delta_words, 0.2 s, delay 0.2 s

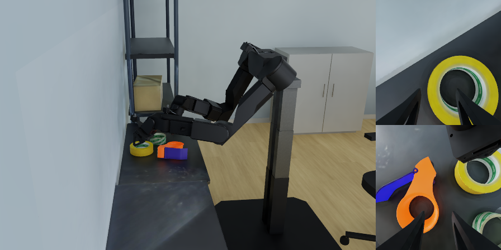R -92 692 1792, -35 82 -44, -78 0 62, 38. L -248 726 1738, -54 79 29, 46 -1 89, 47. Camera 796, 0 34 94, 100 0 0

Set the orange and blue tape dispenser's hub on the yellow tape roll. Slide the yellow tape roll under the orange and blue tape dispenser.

R left 1 down 15 near 2 tipaway 1 cw 1 tipright 1 close 1 L left 1 down 1 near 4 ccw 1
